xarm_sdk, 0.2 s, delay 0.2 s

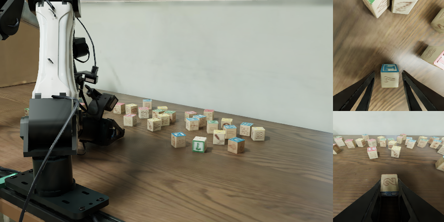R 345 -55 18, 94 0 -35, 0 -100 1, 30. L 509 304 22, 10 -17 -98, -81 -59 2, 56. Camera -368 -766 341, 77 59 -25, 61 -79 1
right.set_servo_cartesian([344.7, -55.2, 18.2, 178.1, -69.6, 1.9])
right.set_gripper_position(248)
left.set_servo_cartesian([508.9, 303.9, 21.8, 179.0, -11.5, -53.7])
left.set_gripper_position(469)

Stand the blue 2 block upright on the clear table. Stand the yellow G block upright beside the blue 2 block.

right.set_servo_cartesian([345.5, -57.0, 17.7, 178.3, -69.4, 1.6])
right.set_gripper_position(161)
left.set_servo_cartesian([509.0, 301.0, 21.5, 179.0, -11.5, -54.0])
